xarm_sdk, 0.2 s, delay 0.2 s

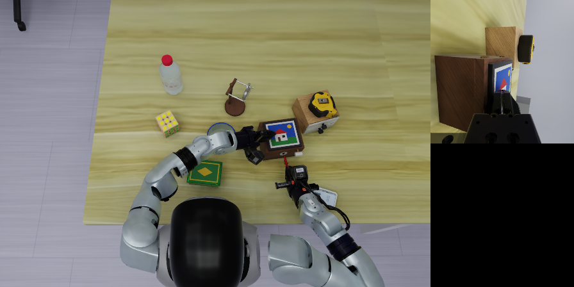R 242 -204 61, 82 16 -55, -19 98 0, 5. L 335 -154 86, 34 -88 -34, 11 -32 94, 0. Camera -32 7 975, 35 0 -94, 4 -100 2
right.set_servo_cartesian([241.9, -203.7, 61.4, -179.7, 56.6, -168.5])
right.set_gripper_position(52)
left.set_servo_cartesian([335.0, -154.2, 85.6, 109.6, -0.3, 20.8])
left.set_gripper_position(0)

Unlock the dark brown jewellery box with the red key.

right.set_servo_cartesian([252.8, -201.6, 59.5, -181.0, 55.0, -169.8])
right.set_gripper_position(0)
left.set_servo_cartesian([333.1, -150.6, 74.9, 111.3, 0.6, 20.7])
